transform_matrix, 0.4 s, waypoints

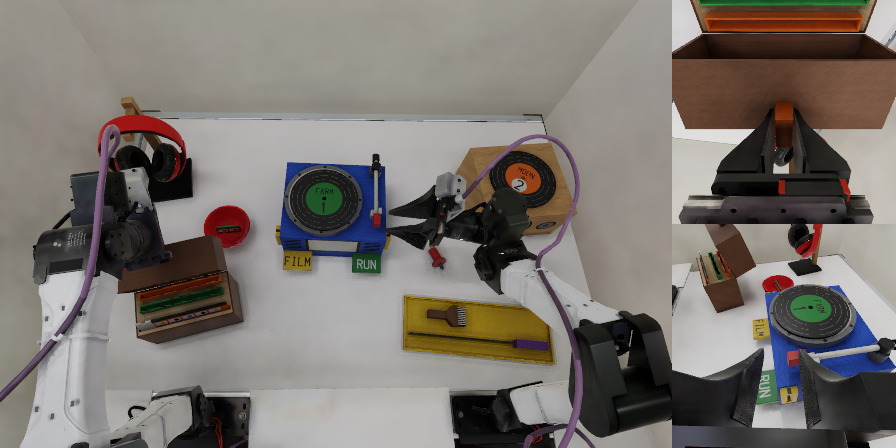R 347 -79 204, 22 97 -4, 97 -22 0, 36. L 275 355 218, 45 12 -89, -25 97 1, 14. Camera 35 49 887, 41 -2 -91, -1 -100 2
right matrix: 0.008 0.974 0.225 0.347 0.034 -0.225 0.974 -0.079 0.999 -0.001 -0.035 0.204; gripper: 0.036
left matrix: -0.858 -0.250 0.448 0.275 -0.219 0.968 0.122 0.355 -0.465 0.006 -0.885 0.218; gripper: 0.014

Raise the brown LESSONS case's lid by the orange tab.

right matrix: 0.011 0.974 0.228 0.347 0.036 -0.229 0.973 -0.079 0.999 -0.002 -0.038 0.204
left matrix: -0.929 -0.247 0.275 0.295 -0.240 0.969 0.061 0.359 -0.282 -0.009 -0.959 0.212; gripper: 0.000
